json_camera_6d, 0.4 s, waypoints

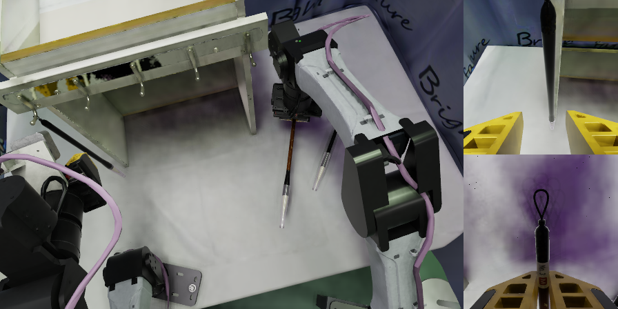R 142 -86 737, 13 28 95, 98 12 -17, 8. L -261 18 516, -30 -58 76, 92 -37 8, 32. Camera 719, -11 -34 -93
{"right": {"position": [0.142, -0.086, 0.737], "rotation": [0.157, -0.952, 0.264, 0.979, 0.116, -0.166], "gripper": 0.008}, "left": {"position": [-0.261, 0.018, 0.516], "rotation": [-0.239, -0.725, -0.646, 0.925, -0.373, 0.077], "gripper": 0.032}}

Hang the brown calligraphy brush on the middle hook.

{"right": {"position": [0.137, -0.090, 0.723], "rotation": [0.149, -0.959, 0.239, 0.982, 0.115, -0.153], "gripper": 0.000}, "left": {"position": [-0.261, 0.018, 0.516], "rotation": [-0.239, -0.725, -0.646, 0.925, -0.373, 0.077], "gripper": 0.032}}
